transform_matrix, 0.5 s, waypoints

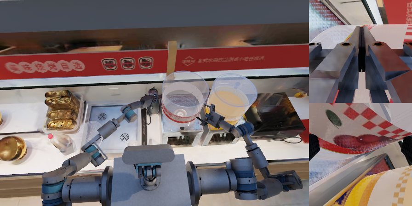R 542 -372 466, 77 32 -55, 63 -47 62, 93. L 686 -113 467, 56 -71 -42, 21 -37 90, 0. Camera -159 -5 1613, 56 -3 -82, -6 -100 0
right matrix: 0.062 0.632 0.772 0.542 0.824 -0.469 0.318 -0.372 0.563 0.617 -0.550 0.466; gripper: 0.093
left matrix: 0.801 0.212 0.559 0.686 0.596 -0.369 -0.714 -0.113 0.055 0.905 -0.422 0.467; gripper: 0.000

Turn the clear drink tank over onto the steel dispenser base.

right matrix: 0.045 0.626 0.779 0.542 0.829 -0.458 0.321 -0.372 0.557 0.631 -0.540 0.463
left matrix: 0.807 0.205 0.554 0.685 0.587 -0.373 -0.718 -0.119 0.059 0.905 -0.422 0.466
